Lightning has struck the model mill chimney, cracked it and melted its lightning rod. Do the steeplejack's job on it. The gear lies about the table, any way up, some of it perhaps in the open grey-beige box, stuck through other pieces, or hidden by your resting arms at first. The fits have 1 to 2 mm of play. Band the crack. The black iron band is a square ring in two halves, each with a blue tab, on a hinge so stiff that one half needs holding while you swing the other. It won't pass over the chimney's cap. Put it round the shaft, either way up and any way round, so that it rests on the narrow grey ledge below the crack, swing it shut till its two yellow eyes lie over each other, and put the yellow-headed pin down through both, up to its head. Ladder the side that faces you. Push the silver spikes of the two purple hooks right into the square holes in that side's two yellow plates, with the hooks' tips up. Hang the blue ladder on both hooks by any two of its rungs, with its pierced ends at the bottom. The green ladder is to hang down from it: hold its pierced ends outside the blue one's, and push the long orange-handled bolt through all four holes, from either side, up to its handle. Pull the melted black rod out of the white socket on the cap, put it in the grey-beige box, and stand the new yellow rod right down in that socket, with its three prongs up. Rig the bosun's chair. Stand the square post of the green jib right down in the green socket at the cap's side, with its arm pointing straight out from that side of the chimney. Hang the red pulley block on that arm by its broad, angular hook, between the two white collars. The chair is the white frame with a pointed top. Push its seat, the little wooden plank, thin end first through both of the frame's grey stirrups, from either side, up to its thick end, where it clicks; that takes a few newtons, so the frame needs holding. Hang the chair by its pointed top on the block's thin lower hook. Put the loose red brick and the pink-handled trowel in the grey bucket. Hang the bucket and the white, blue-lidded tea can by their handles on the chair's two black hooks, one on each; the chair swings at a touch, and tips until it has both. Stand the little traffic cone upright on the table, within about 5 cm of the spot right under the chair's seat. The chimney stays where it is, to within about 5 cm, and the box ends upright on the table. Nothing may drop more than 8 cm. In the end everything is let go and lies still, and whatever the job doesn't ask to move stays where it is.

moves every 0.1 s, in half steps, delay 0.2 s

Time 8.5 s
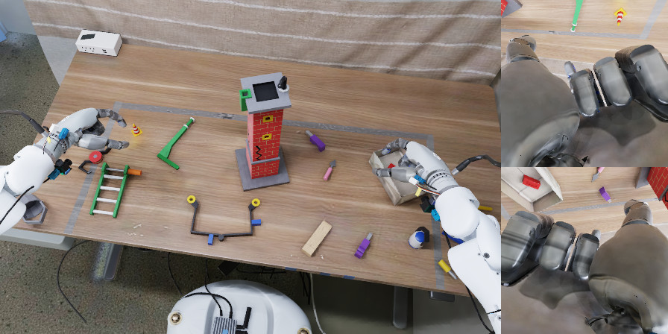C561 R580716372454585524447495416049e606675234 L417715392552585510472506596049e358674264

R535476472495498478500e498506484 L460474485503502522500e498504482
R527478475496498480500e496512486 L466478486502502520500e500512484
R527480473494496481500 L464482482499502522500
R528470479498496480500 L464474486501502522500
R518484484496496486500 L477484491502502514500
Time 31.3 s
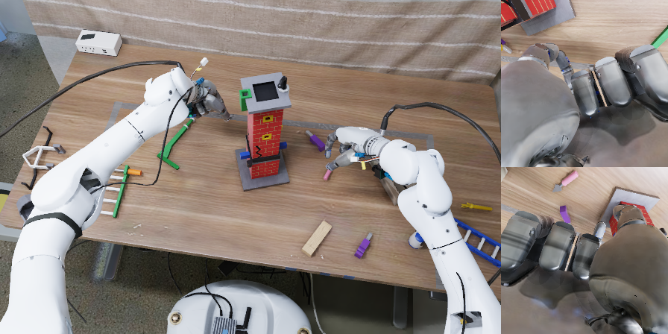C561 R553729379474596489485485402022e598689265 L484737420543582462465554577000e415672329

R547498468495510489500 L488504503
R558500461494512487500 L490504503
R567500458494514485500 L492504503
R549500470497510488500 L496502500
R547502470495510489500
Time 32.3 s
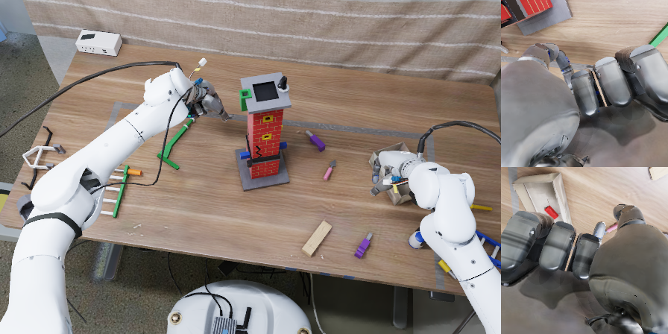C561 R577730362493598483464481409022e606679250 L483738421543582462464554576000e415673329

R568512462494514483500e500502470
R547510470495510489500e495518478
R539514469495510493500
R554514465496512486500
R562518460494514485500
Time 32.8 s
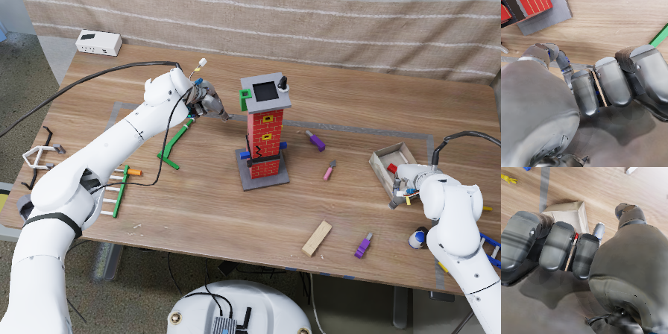C561 R589733355501598479454482413026e606678245 L483738421543582462464554576000e415673329

R543516471495510489500e498506484
R543518471495510489500e496510486
R549522468494512487500
R558526461492516485500
R543520471495510489500
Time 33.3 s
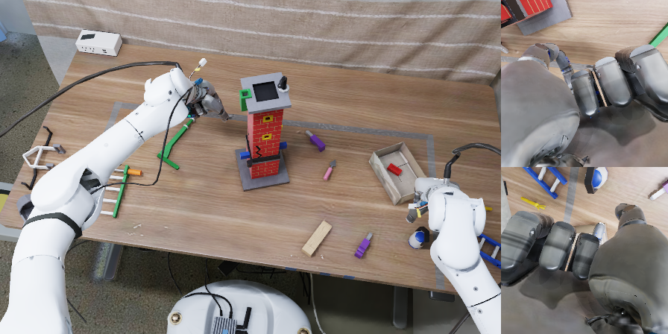C561 R601737347511596474444484418026e606678240 L483738421543582463464554576000e415673329

R543524473494510487500
R553530469494514483500
R554538463492516483500e498508498
R537530471493512489500e496514498
R531536474493512489500
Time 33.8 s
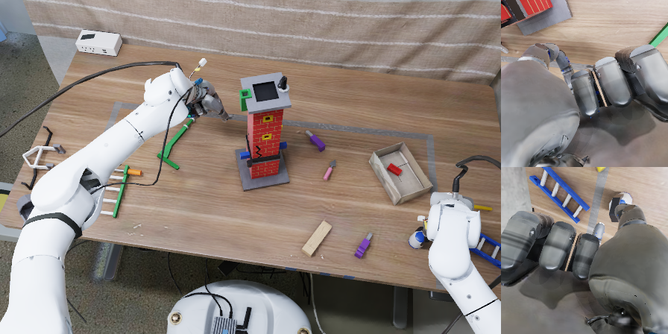C561 R614743339520593468434489426026e606677238 L483738421543582463464554576000e415673329

R541540475494516483500
R541546471492516483500
R526530483495510489500
R519526490497508490500
R517526492497510488500
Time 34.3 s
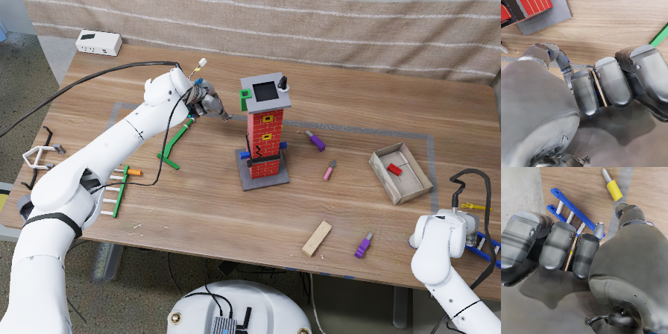C561 R622754332527587459424493435026e605681240 L483738421543582463464554576000e415673329

R513530490495510491500
R509524495497508494500
R512516497499506494500
R510512497499506494500
R508512497500504496500
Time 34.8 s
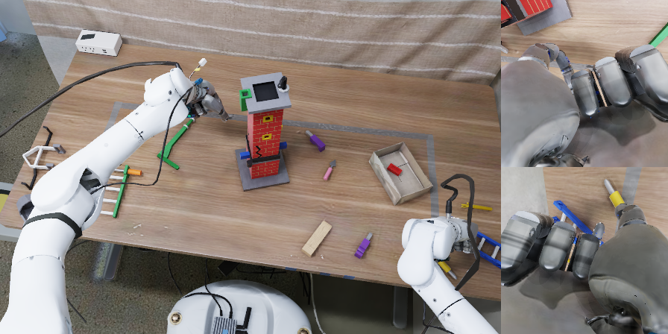C561 R626760329531583454420497440026e603686243 L483738421543582463464554576000e415673329

R508510499500504496500
R512508499499504494500
R508508499
R506506499500504498500
R506500501e503494510
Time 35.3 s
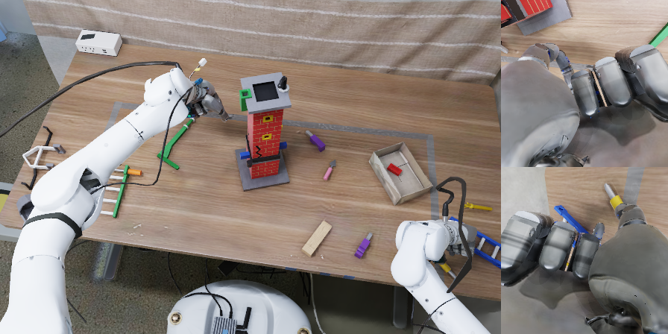C561 R627764328533581452418499443026e602689245 L483738421543582463464554576000e415673329

R504498503e505492507
R507492505
R507492505
R506494503
R506494503
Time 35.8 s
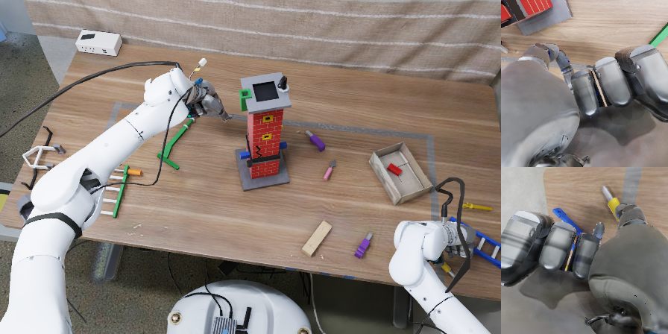C561 R627765327532581451417499444026e602689246 L483738421543582463464554576000e415673329

R504496502
hold
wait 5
R504518498500498500500
R505532495
R505538487498498500500
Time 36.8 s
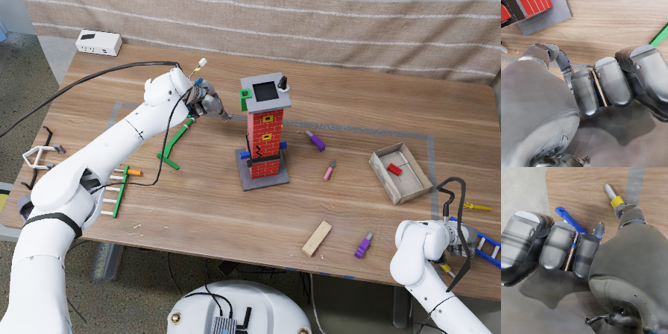C561 R628764328533581452418501443026e602689246 L483738421543582463464554576000e415673329

R503534488
R501522490
R501518490
R501518492500498500500
R501522490
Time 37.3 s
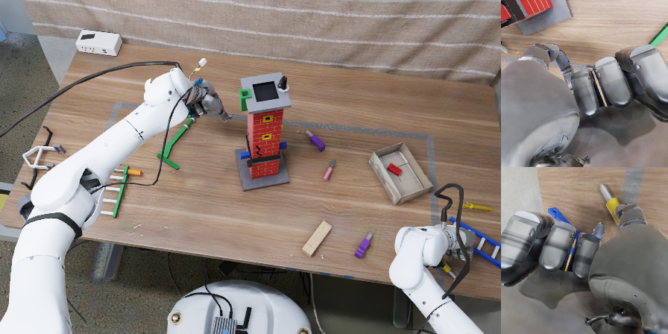C561 R629770327534581453418501442026e601691245 L483738421543582463464554576000e415673329

R503520490
R503518492e500498504
R501514494e503496506
R503510496
R502504498498500498472
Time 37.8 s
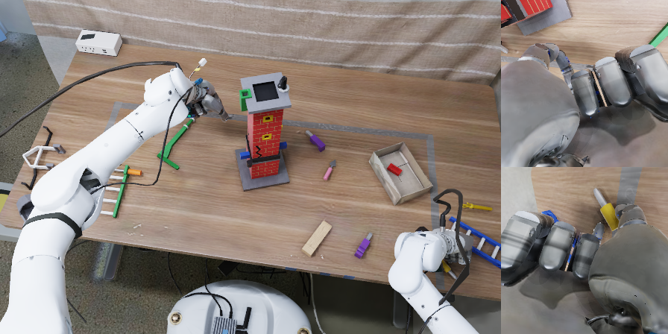C561 R629774326534581453419500442026e601692244 L483738421543582463464554576000e415673329

R502504498498500500472
R500502500500500500491
R500502498500500500492
R500502498500500500492
R500504496
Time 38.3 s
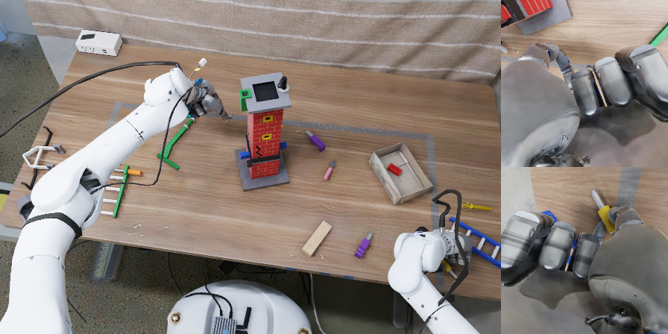C561 R630774326534581453419501442011e601692244 L483738421543582463464554576000e415673329

hold
hold
hold
R498476498
R498448498
R499420512510494513492
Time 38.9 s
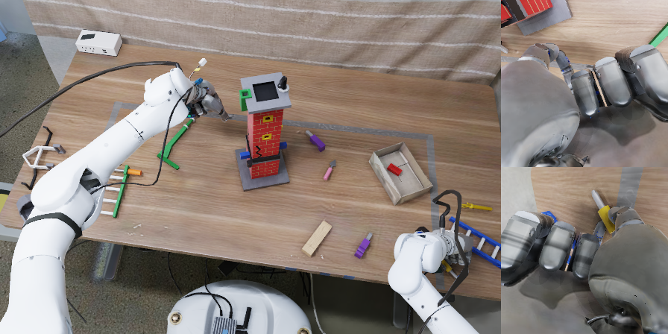C561 R630774325534581452419500442011e602690244 L483738421543582463464554576000e415673329

R496408519517488524492
R496396531521484524492
R484400538521482522492e500472434
R465410546520482530492e490528435
R462412551522486534492
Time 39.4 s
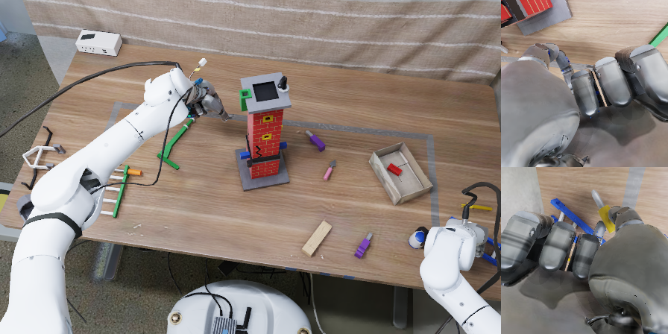C561 R626755330522591464425492434011e607673237 L483738421543582463464554576000e415673329

R465414565524490531492
R456424572520490530492
R460434569519490522492
R465446565516492516492e495526527
R463458557514494518492e493530529
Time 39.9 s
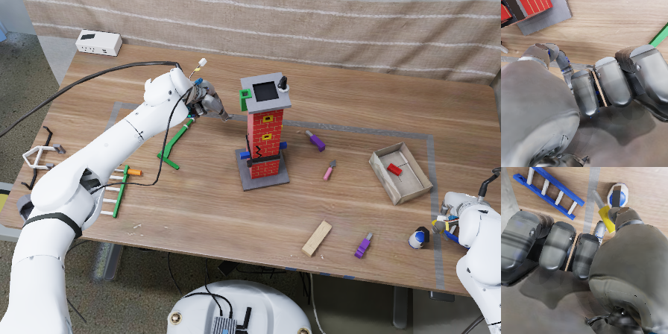C561 R614739343500598479436483425011e606678231 L483738421543582463464554576000e415673329

R475472539510496513492
R477472541509496509492
R466474548510494513492
R458468555512492515492
R477476539509496509492e495520525
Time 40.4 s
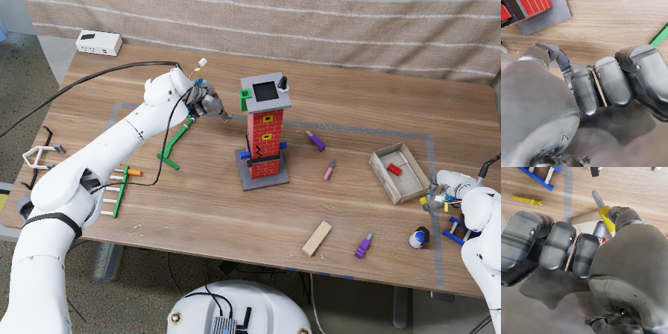C561 R605732354487598487442482420011e605682237 L483738421543582463464554576000e415673329

R475480539509496509492e491524527
R459480547510494515492
R450474556512492517492
R473480540507496509492
R470482538507496509492
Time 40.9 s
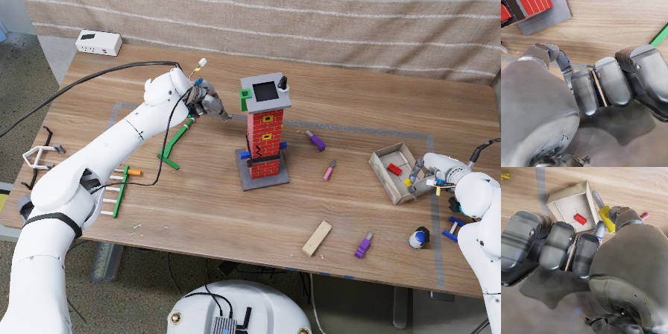C561 R596727364476597493449482416011e604686244 L483738421543582463464554576000e415673329

R459482547510494513492
R448482555510492515492
R468486538507496509492
R466486538507496509492
R457486545510494513492
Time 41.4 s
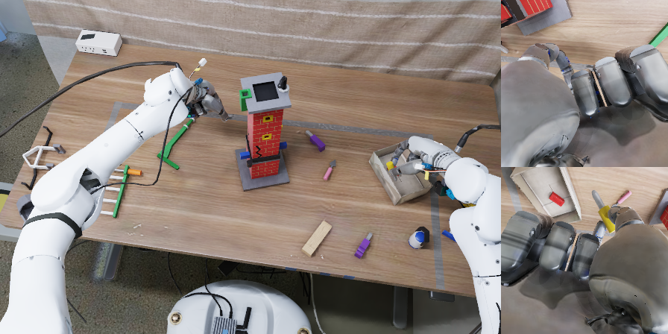C561 R586724374466594498455482412011e601689252 L483738421543582463464554576000e415673329

R444486553510492517492
R466490536507496511492
R466492536507496509492
R455492544510496513492
R442492551510494515492
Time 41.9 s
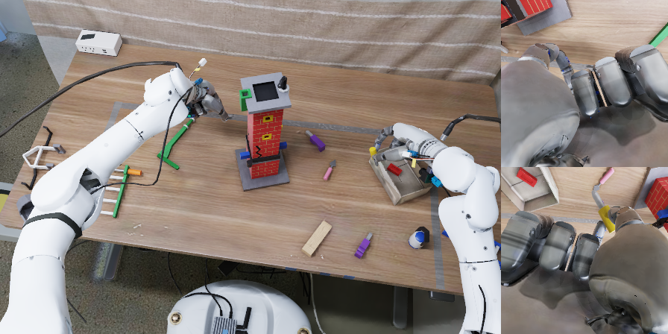C561 R576722384456590502461483409011e598693260 L483738421543582463464554576000e415673329

R464494533507496509492
R464494533507494509492
R453496542508494513492
R439498550508494515492
R462498533507496509492
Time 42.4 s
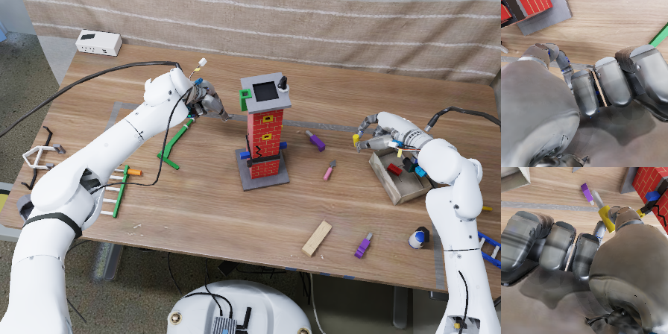C561 R564722394447584506467486407011e593697266 L483738421543582463464554576000e415673329

R461498531507496509492
R452502538508494513492
R435506544508492515492
R459502529505496509492
R461502527507496509492
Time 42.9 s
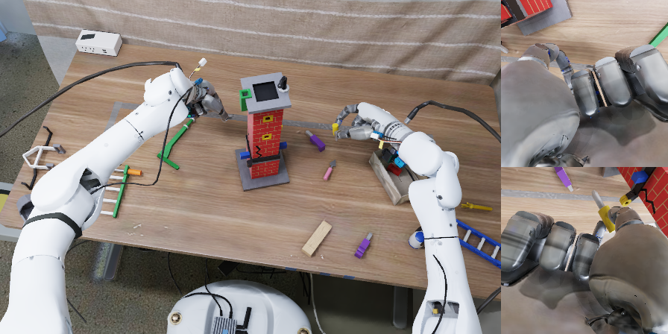C561 R552723403437578508474488404011e586701274 L483738421543582463464554576000e415673329

R452504536510494513492
R434512540508492515492
R459508527505496509492
R459506525505496509492
R449510530508496513492
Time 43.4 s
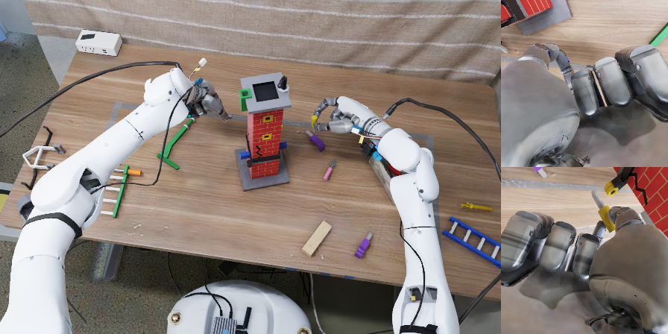C561 R540725409430571509479492403011e579703281 L483738421543582463464554576000e415673329

R437516532508494515492
R456512521505496509492
R468508518505496507492
R470506518507496507492e485490524
R468510516505498507492
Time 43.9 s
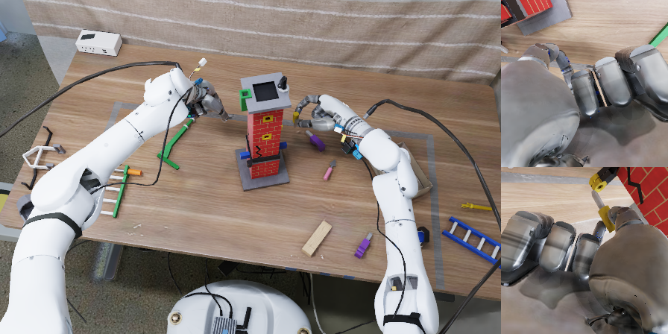C561 R530728415423564510483495402011e572704286 L483738421543582463464554576000e415673329

R473510513502498504492
R479506511502498504492
R485502510
R487502510502498502492
R485502508502498504492
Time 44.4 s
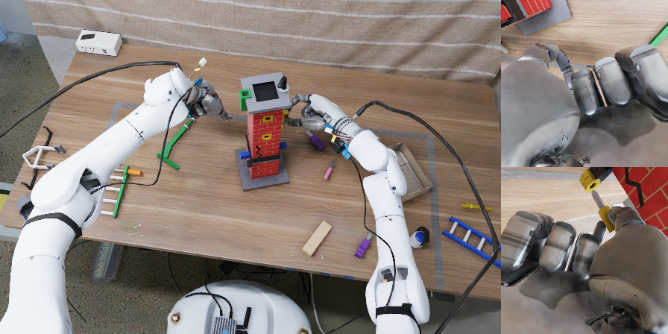C561 R524731418420559511485497401011e569703290 L483738421543582463464554576000e415673329

R487502510
R487502508502498502492
R491498507
R497496504
R500496504
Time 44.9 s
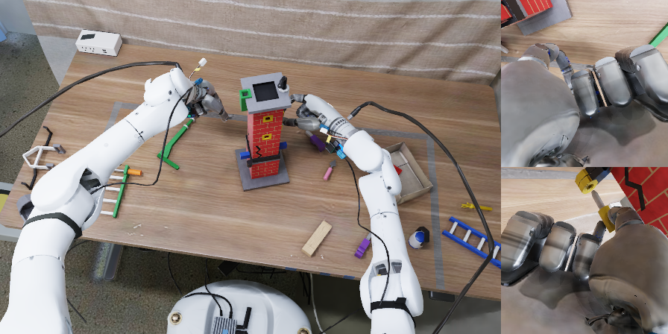C561 R521732419418557510487498401011e566702293 L483738421543582463464554576000e415673329

R500496502
R500496502
R500496502
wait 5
R498506498502500496509
R498510496503500492500
R495510495
R498508496
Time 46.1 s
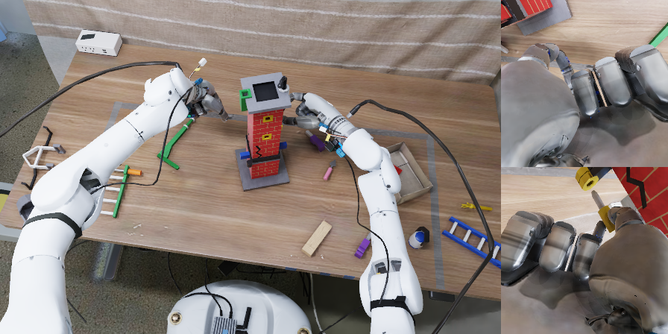C561 R520732419420559511486500401011e566702293 L483738421543582463464554576000e415673329

R500516498
R500524498
R498526498
R496522498
R498514500
